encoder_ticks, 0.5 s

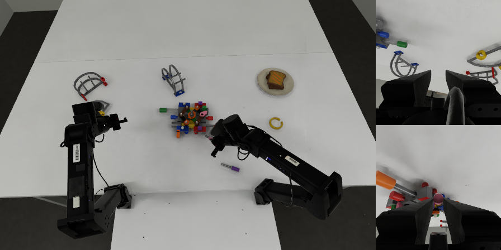R joints 37 66 48 -35 -8 -12, 223 -91 74, 39 51 -77, -80 60 -1, 15. L joints 11 60 66 -58 14 0, 270 305 174, 64 -14 -76, -2 98 -20, 25. Camera -170 9 908, 49 0 -87, -3 -100 -2
2468,2794,2595,1653,1952,1914,15,2178,2736,2795,1393,2208,2044,25

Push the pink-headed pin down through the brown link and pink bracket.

2432,2890,2715,1567,1892,2126,0,2178,2736,2795,1393,2208,2044,26
